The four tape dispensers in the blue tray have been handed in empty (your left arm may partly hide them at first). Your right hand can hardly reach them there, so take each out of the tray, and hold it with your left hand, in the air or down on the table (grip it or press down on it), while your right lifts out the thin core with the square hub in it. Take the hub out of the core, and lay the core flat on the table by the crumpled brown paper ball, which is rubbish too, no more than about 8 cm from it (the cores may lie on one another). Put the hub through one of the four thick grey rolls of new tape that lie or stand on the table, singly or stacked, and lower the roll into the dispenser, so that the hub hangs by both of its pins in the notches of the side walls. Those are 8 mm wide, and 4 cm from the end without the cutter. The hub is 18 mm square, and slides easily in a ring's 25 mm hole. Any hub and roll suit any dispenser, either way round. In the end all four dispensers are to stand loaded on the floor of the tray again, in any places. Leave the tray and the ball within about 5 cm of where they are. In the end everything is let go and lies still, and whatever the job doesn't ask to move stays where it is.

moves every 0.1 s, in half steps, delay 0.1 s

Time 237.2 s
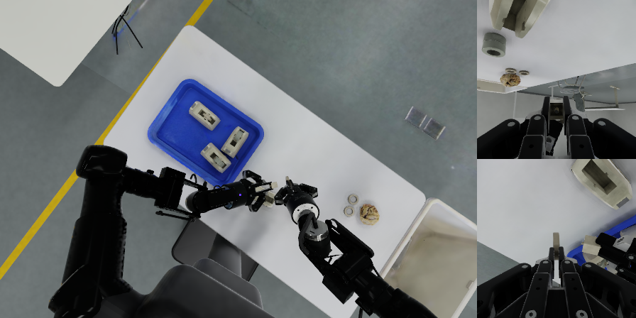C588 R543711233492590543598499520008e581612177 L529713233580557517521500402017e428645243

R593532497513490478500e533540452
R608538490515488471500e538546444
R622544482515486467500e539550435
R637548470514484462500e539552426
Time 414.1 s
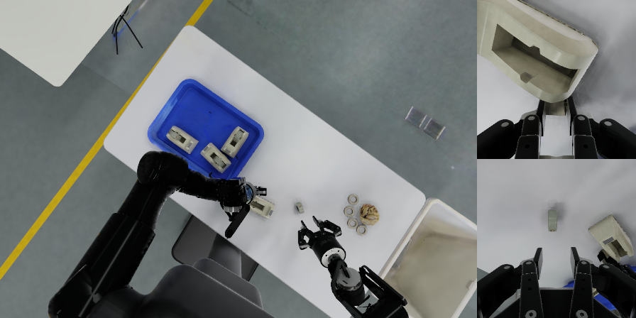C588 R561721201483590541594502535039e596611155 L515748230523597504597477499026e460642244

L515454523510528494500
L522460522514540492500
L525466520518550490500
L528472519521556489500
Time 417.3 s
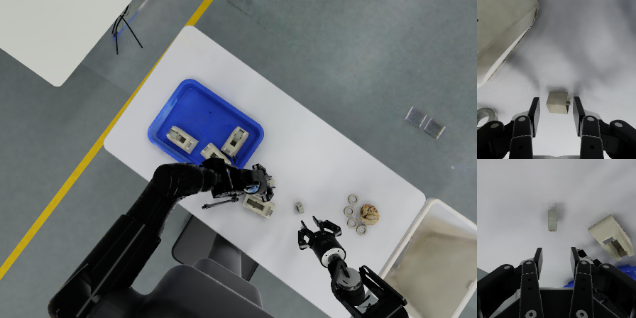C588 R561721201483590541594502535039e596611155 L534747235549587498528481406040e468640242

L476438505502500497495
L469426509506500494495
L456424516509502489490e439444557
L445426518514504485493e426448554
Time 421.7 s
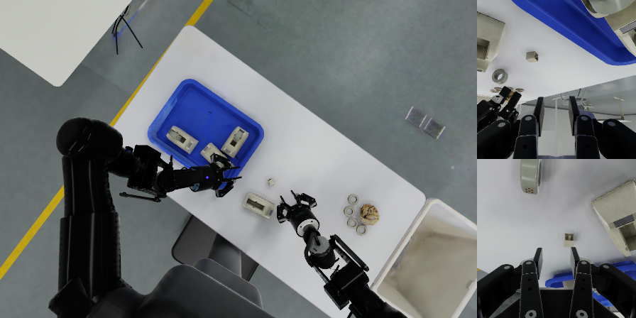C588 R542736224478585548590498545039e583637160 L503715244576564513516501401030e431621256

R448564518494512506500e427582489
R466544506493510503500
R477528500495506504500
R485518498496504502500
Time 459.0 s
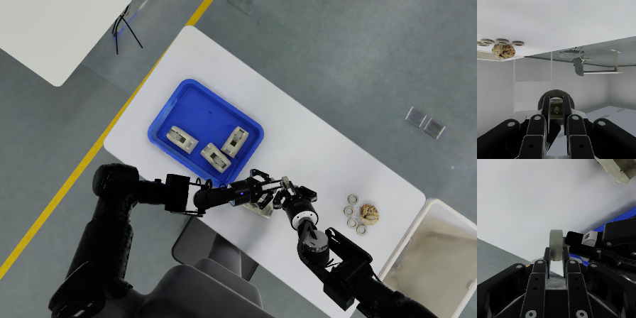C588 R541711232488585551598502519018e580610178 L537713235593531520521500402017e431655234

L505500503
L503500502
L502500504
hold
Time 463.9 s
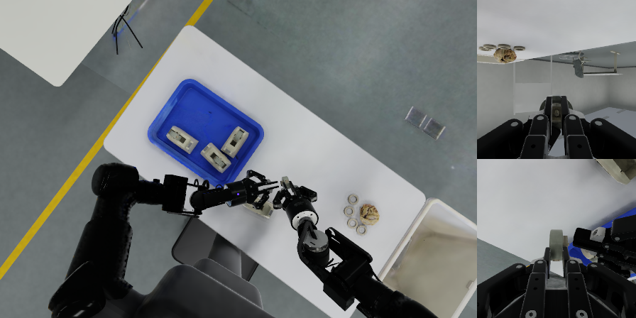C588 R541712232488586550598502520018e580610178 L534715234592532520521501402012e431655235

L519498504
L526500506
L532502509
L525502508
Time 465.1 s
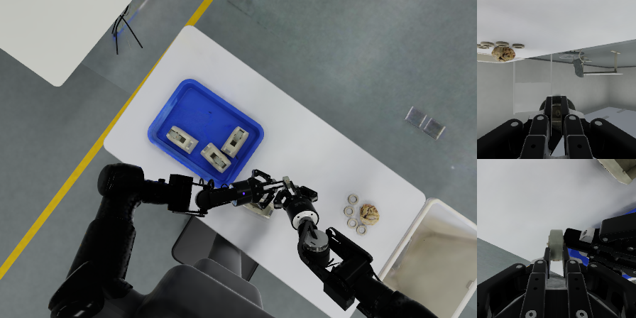C588 R541712232489586551598502519018e580610178 L538715235592532520521500402012e434655235

L473502498
L472504497
R506500501 L476504497
R508500502 L481504496
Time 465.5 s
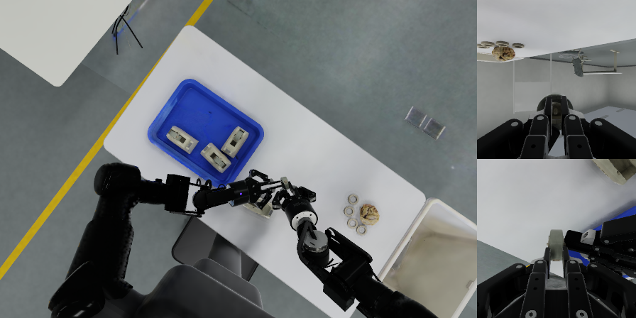C588 R540711232487586550598503520018e580610178 L536714235593532521522501402012e432655235

R508500502 L486504496
R508500502 L489504498
R506502501 L492506498
R504502500 L494506499
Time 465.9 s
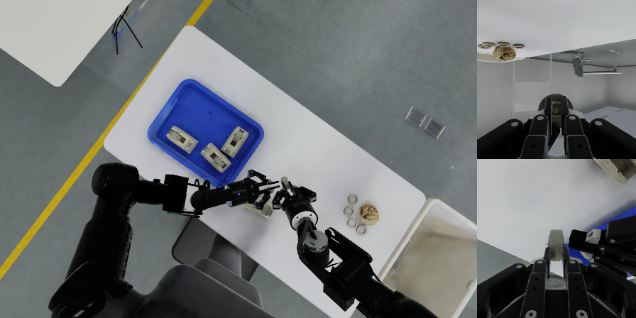C588 R540711232488586550598503520018e580609178 L535714235592532521522501402012e431655235

R504502500 L496504500
L497502501
hold
hold
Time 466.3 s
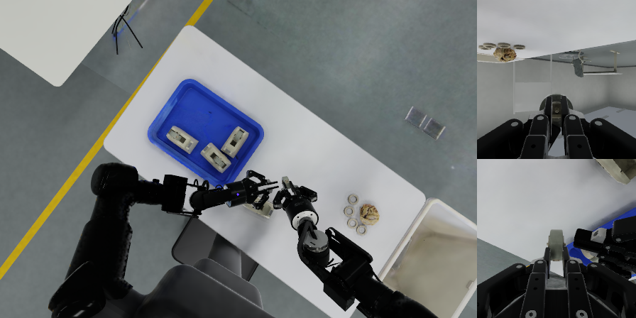C588 R541711232488586550598502520018e580609178 L534715235592532521522501402012e430654235

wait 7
R493502496499496497490 L489500498498504503500
R491504492499492497490 L477498496498506508500
R487506490500488496490 L466498494498508511500
R485506486500484496490 L458496492499510513500
R483508485500482496490 L454496491498512515500
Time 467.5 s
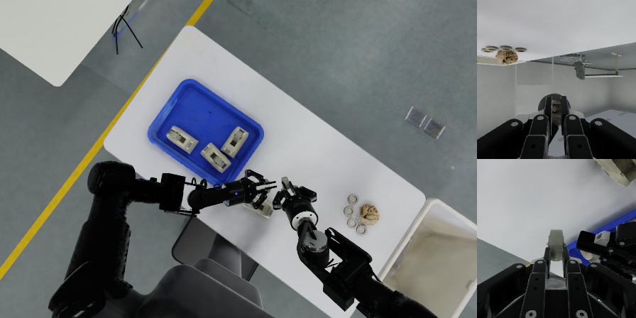C588 R540712231488586550598501522018e580610178 L531715234592535518519501402012e428653236

R481508484500482496490 L451496492500512516500
R480508486500482496490 L450496491500512516500
R480506486500482496490 L448496490500512516500e473454533
R480506486502480497490 L448496490499514518500e475452534
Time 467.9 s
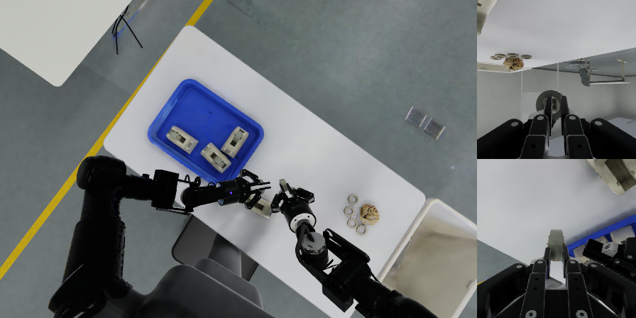C588 R539713230486586549596499528018e579610179 L526715234590541514515502401012e425648239

R480506486503480495490 L445496491499514518500
R480506486503480495490 L445496491499514518500
R480506486503480495490 L445496491499512518500
R480506486501480494490 L445496491499512518500
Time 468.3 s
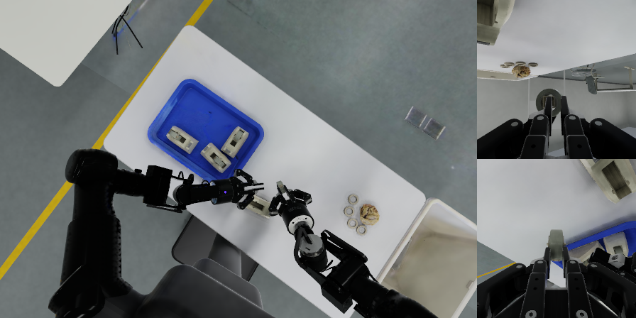C588 R537714228484586549594498535018e579610179 L521714233588547509509502400012e422643242

R480506486500480496490 L445496491499512518500
R480506486500480496490 L445496491499512518500
R480506486500480496490 L447496492497512517500
R480508483501478494490 L446496489498516520500e484448523
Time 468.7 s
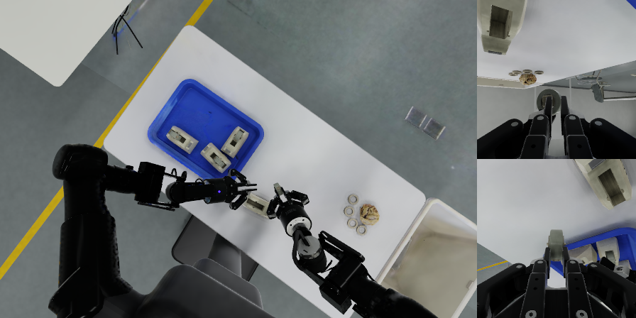C588 R535715226481586548591496542018e578610180 L515714232585553505505502400012e419638245

R478508482501478494490 L446498489498518522500e487446525
R478508482501476494490e497508501 L447500487497518524500
R475510480502474492490e497510501 L453508486498524531500
R472512476502470492490 L459514483498528538500
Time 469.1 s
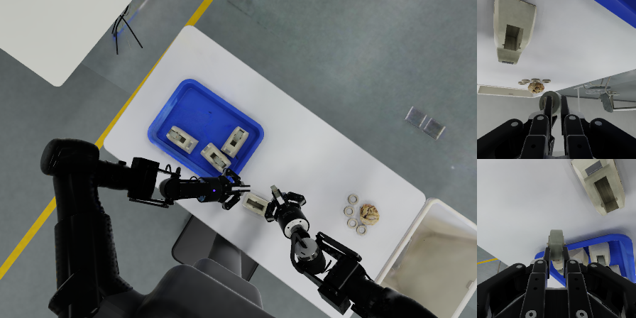C588 R534716225480586547587494548018e577610181 L510714231581559500499502400012e418634247

R466516471502468492490 L468522479497534545500
R465516470502464492490 L474526477497538552500
R464518467502464492490 L478530475496540554500
R464518467501462491490e493516503 L481530473497542556500
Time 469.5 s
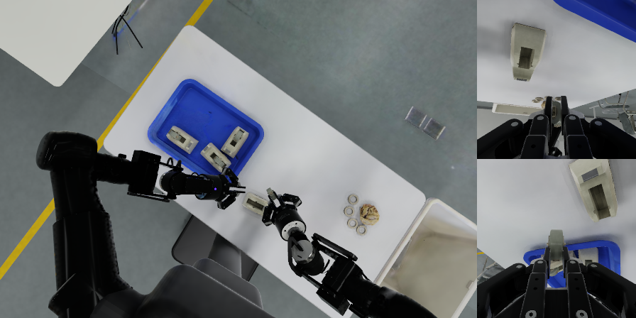C588 R531717222477586545581491558018e577611181 L507717229569571490486500401012e421629250

R465518465501462491490e495518501 L483532474496542558500
R465520465501462491490 L482532475498542559500
R464518467502462492490 L484530476496542558500
R463518469502464492490 L484528476497542556500
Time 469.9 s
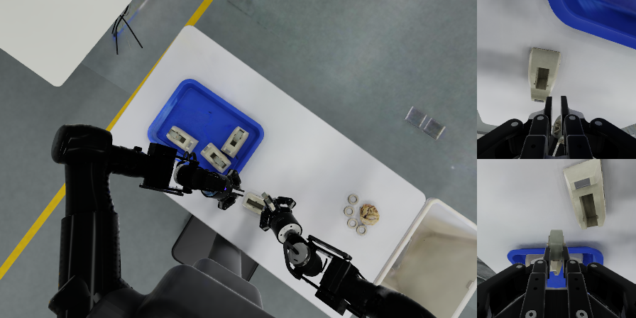C588 R527719219473587542571488569018e576613181 L505721226550584479471493405012e430626254

R471516474501470494490 L487522483497534547500
R473514475501472494490e499518497 L491514488498524534500
R475512476501474494490e501520494 L492508493498516522500
R477512477501476494490 L496504495499510513500
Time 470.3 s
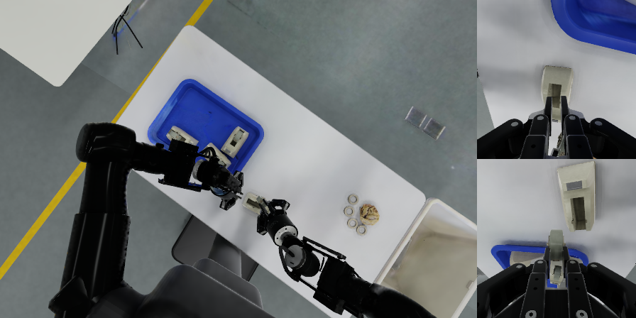C588 R524721216470587539561486578018e575614182 L504724223529592472459485410012e441625256

R483508485501482494490 L497502498499506509500
R485508486501484494490 L498502499501504505500
R485508486500484496490e504518493
R482508487500484496490e504518493
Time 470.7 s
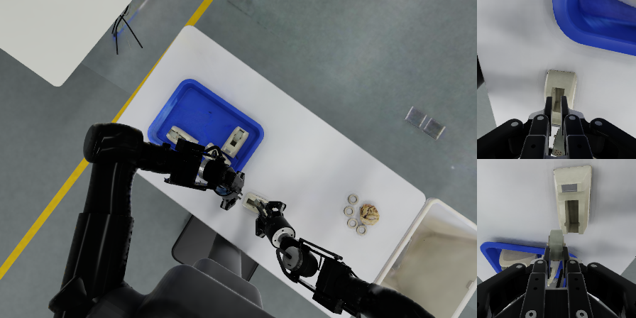C588 R522722214469588537555485582018e575616181 L503724223525592471458484411012e444625256

R482508487502484497490
R489506491502488497490
R492508493502490497490
R494508494502490497490
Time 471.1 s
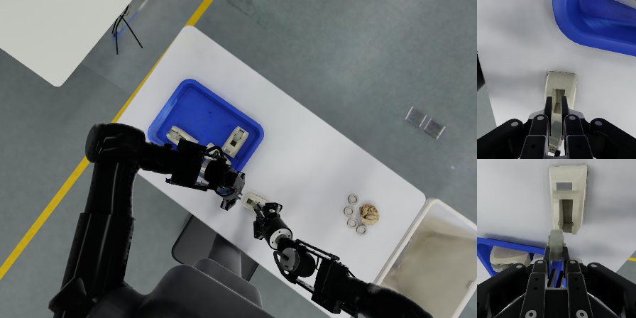C588 R520723213468588535550484585018e575618181 L503725223524593471457484411012e445625256

R493510496501492498490e506520490
R491510495501492498490e507522488
R491510495501492498490
R495510497501494498490
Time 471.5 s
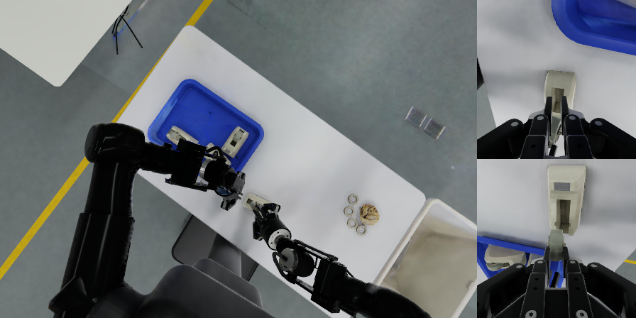C588 R519724212467588535547483587018e575619180 L504725223525593472457484411012e445625256

R498508499
R498506499
R500506500e508518486
R499506502e509520485
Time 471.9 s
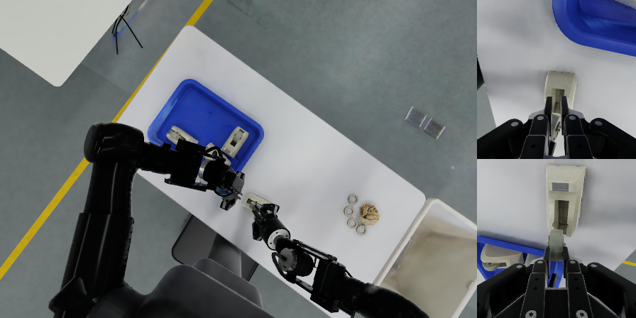C588 R519725211467588534545483588018e576621179 L503725223525593472458484411012e444625256

R499508502501498498490
R501508503
R502508501
R502508501
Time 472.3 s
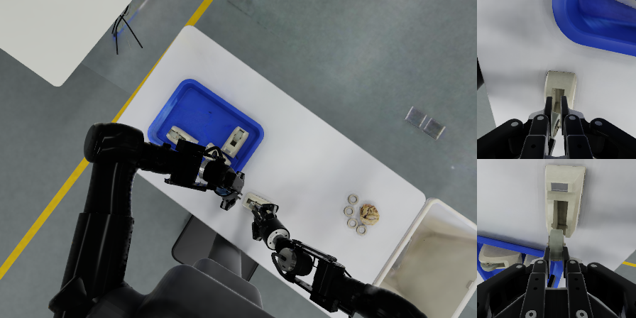C588 R519726211467588534544483588018e576623178 L503725223525593472458484411012e444625256

R502508501
R501508503e505518487
R499508502e506518485
R499506502
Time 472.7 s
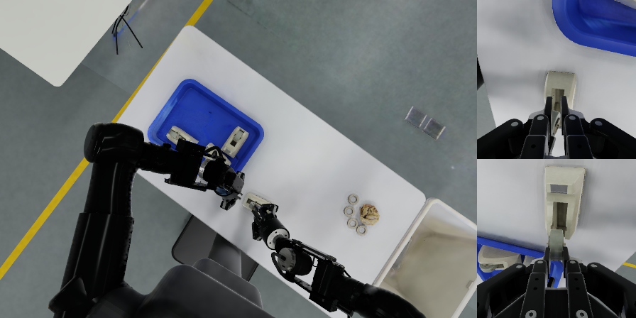C588 R519727211467588534544483588018e576624177 L503725223525593472458484411012e444625256

R501504503
R501504503
R503502502
hold
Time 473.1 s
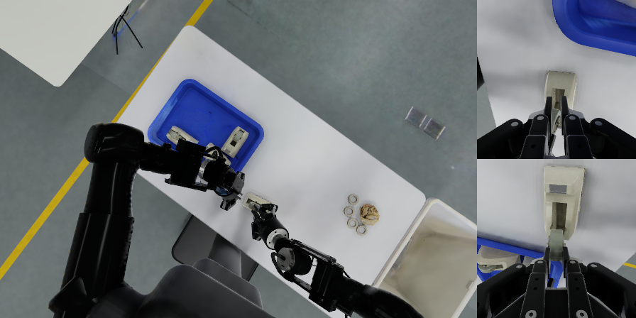C588 R518727211467588534544483588018e577626176 L503725223525593472457484411012e444625256

hold
hold
hold
hold
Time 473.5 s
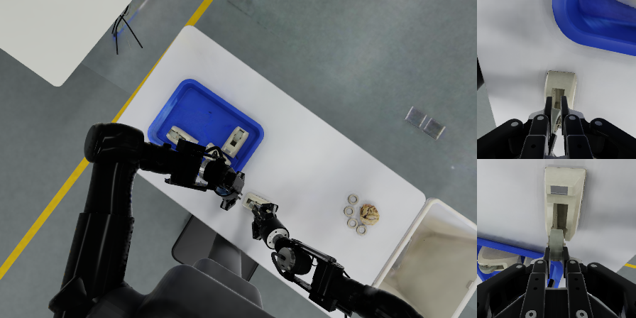C588 R519728211467588534544482588018e577626176 L503725223525593472457484411012e445625256

hold
R500504500
R500508500
R500508500
R498510499
R496512495
R496512495
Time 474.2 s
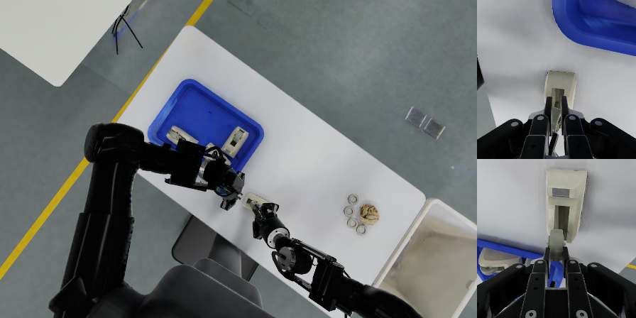C588 R519728212468588534544482588018e577627176 L503725223525593472457484411012e445625256

R496512495497498501490
R494512494495498501490e502516489
R494512494493498503490e502516489
R493510496493498503490
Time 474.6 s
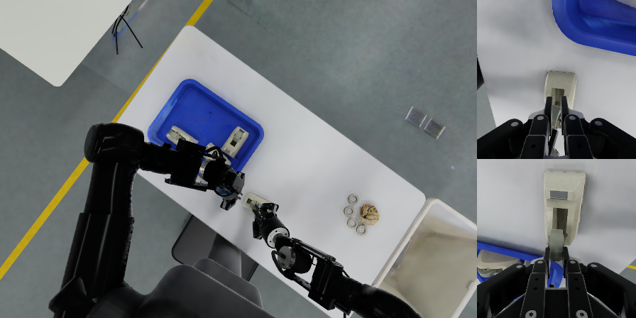C588 R519730211467588533544483588018e577627175 L503725223525593472457484411012e445625256

R498508499492500505490
R502506501490500506490
R501506503488500505490
R500504504487500506490
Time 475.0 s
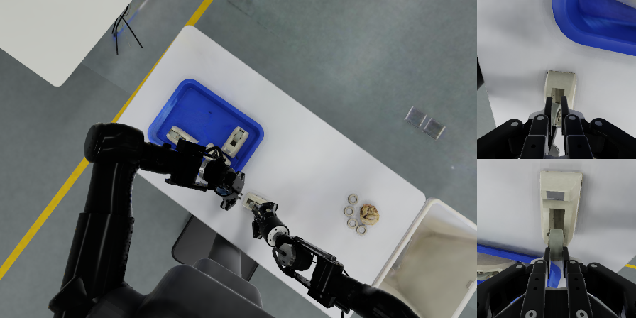C588 R519731211466589531544486589018e577628175 L503725223525593472457484411012e445625256

R500504504487500506490e501502498
R499502506486500508490e501502498
R499502506486500508490
R500502507486500508490
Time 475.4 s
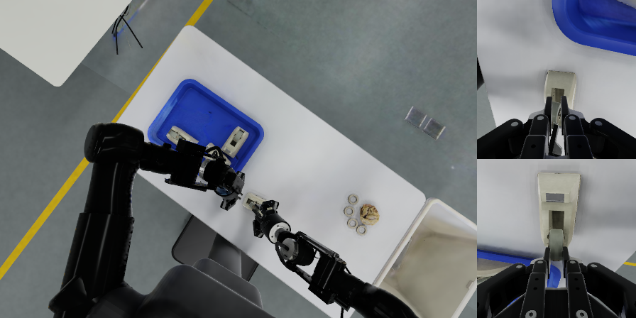C588 R519731211464590525544493589018e577628175 L503725223525593472457484411012e445625256

R500504504484500507490
R499502506486500508490
R497502505489498507490
R497498505492498505490
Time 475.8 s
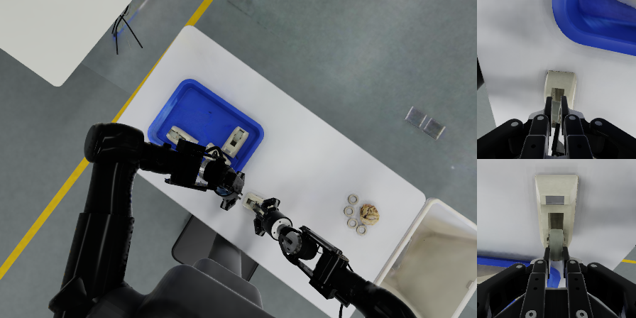C588 R520732211462590520545499589018e576628175 L503725223525593472457484411012e445625256

R497498505
R497496505
R495496504
R495498504e502504497
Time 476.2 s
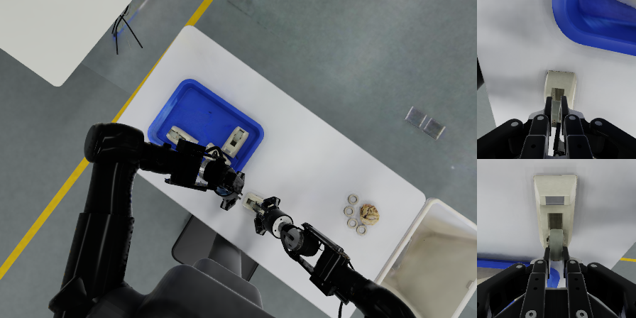C588 R520732212461590518544501590018e576628175 L503725223525593472457484411012e445625256

R496498502e503506495
hold
hold
R503504495
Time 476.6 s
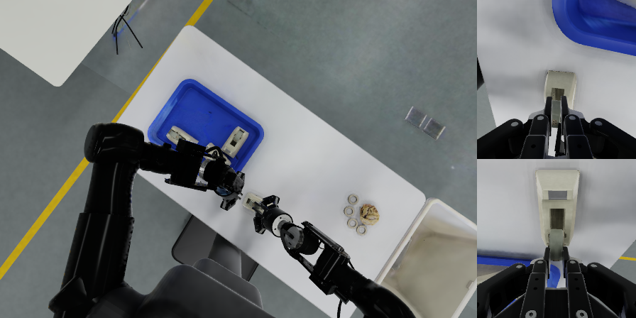C588 R519731213460590518544502590018e576629175 L503725223525593472457484411012e445625256

R503504495
R502502497
hold
hold
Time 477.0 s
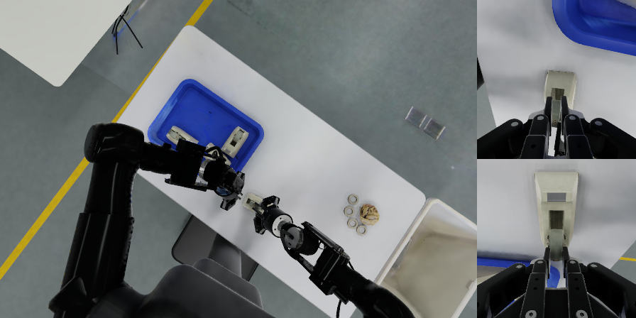C588 R519732212460590518544502590018e576629175 L503725223525593472457484411012e445625256

hold
hold
hold
R502502501 L508506495500500500540
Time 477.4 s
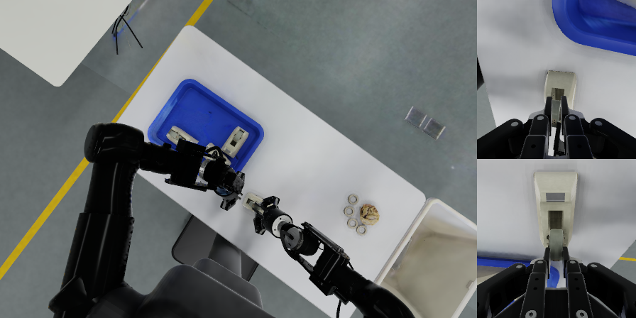C588 R519732212460590518544502590018e576629175 L503725223525593472457484411012e445625256

R502506501 L515514490500500500540
R502508501 L522518487500500500540
R503508502 L521520484497500501530
R500510500 L523520485497500501518
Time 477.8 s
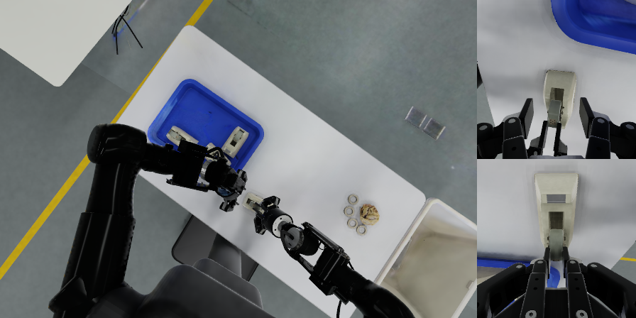C588 R520732212460590518544501590018e576629175 L505726222525593472457484411059e446626255

R498510499 L523520485498500499508
R498510499 L524518484
R498510499e499518490 L524518484
R498510499e500518488 L523516485
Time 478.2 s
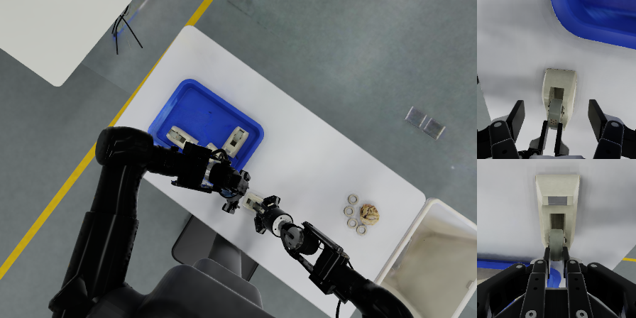C588 R520733212460590518544501590018e576630175 L507728221524593471457484411071e448628254

R497508501 L519514488
R500506500 L519514488
R500506500 L516512489
R500506500 L516512489
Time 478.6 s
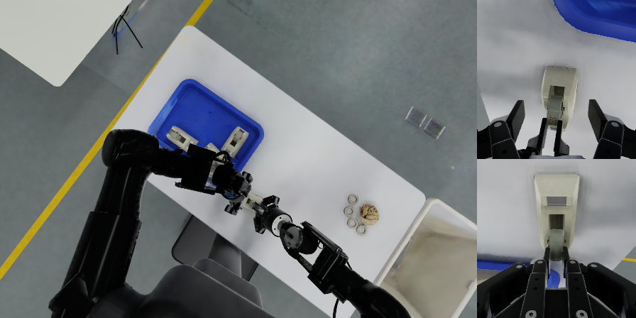C588 R519734212460590518544501590018e576632174 L509730220525593471457484411071e450630253

R500506500 L515512490
R500506500 L515510490
R500504500 L514510492
R498504499e501512491 L512508491
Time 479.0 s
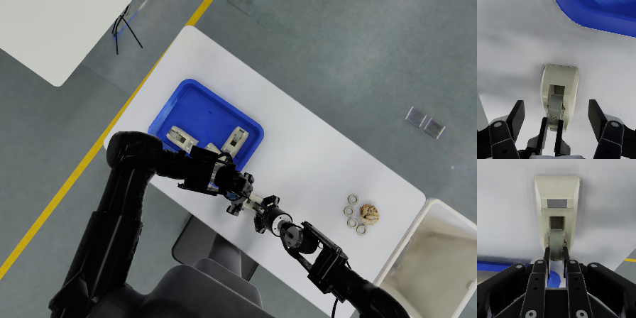C588 R520735212460590518544501590018e576632173 L510731219525593471457484411071e451631253

R498504499e502512489 L511508493
L511506493
L510506492
L510506492
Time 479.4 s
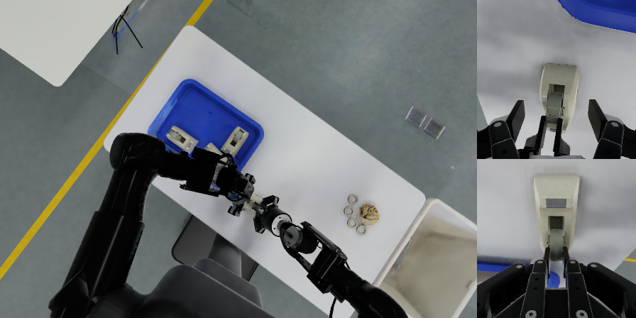C588 R519735212460590518544501590018e576633172 L511732218525593471457484411071e452632252

R502502501 L509506493
L509506493
R502504501 L508504495
R500506500 L508502495
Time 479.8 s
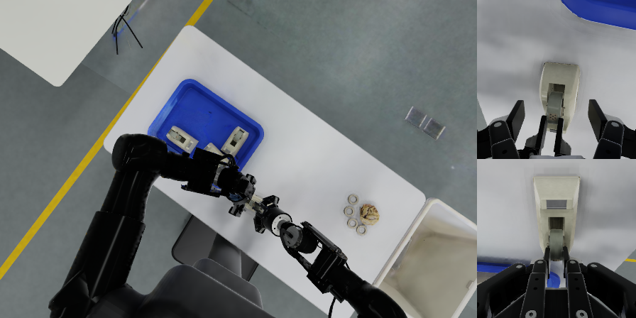C588 R520735212460590518544501590018e576634172 L512732218525593471457484411071e453632252

R500506500 L505502496
R497506501 L505500496
R496506500e497512493 L504500498
R496506500e498512492
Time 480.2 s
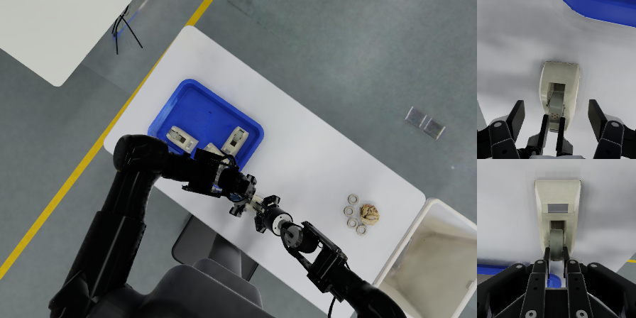C588 R520736212461590518544501590018e576635172 L512733217525592471457484411071e454633251

R496504500
R496502500
hold
hold
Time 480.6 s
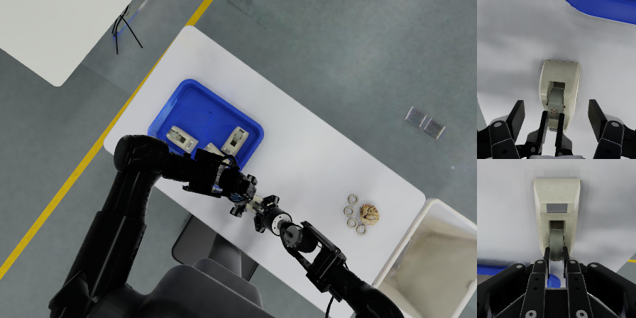C588 R520737212460590518544501590018e575636171 L513733217525592471457484411071e454633251

hold
R500500500500500500514
R500500500500500500512
R500500500500500500510
